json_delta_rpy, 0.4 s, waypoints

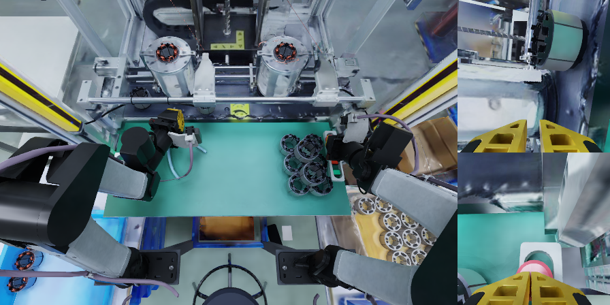R 345 -317 14, 71 4 -70, 0 -100 -6, 0. L 407 144 54, 91 -34 -22, -27 -13 -95, 8. Camera 92 0 591, 34 0 -94, 0 -100 0

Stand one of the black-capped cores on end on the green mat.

{"right": {"position": {"x": -4.6, "y": -0.9, "z": -6.8}, "rotation": {"roll": 0.0, "pitch": 1.6, "yaw": -0.5}}, "left": {"position": {"x": 10.1, "y": -10.3, "z": -9.0}, "rotation": {"roll": 8.0, "pitch": -3.2, "yaw": -9.9}, "grip": 0.08}}
